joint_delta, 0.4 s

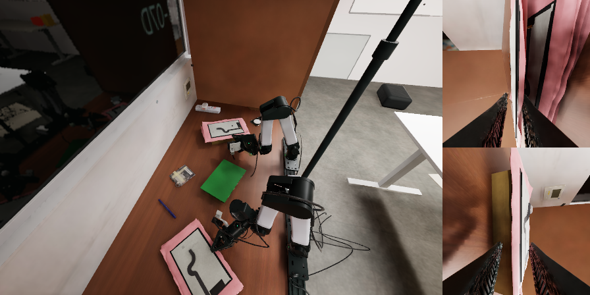R joints 12 116 19 74 50 -65, 353 -306 65, 74 -62 -25, 12 -25 96, 40. L joints -11 108 17 58 -55 63, 322 323 65, 64 70 -32, -21 -24 -95, 20. Camera 257 492 835, 15 -67 -73, -98 -21 0

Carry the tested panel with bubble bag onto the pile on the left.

R462516508518460474500 L487536500524495486501
